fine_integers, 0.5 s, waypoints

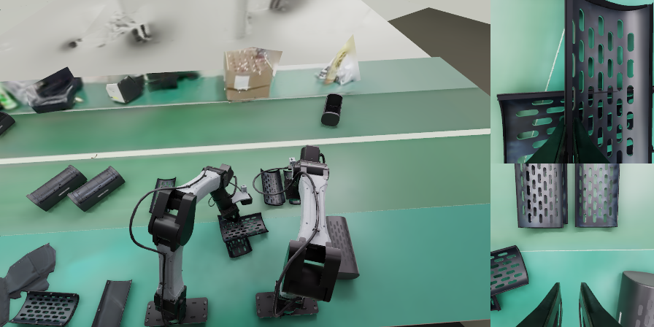R 307 -250 192, 33 0 -95, -1 -100 0, 18. L 301 -22 46, -26 -33 -91, -88 -31 36, 7. Camera -119 -62 896, 64 -2 -77, -6 -100 -3
30663,-24953,19182,-30953,91,-5180,1786,30054,-2169,4604,22499,-15150,-470,658

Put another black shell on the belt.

30662,-24952,19181,-30953,91,-5180,1754,32736,3128,9614,24632,-11303,1243,0
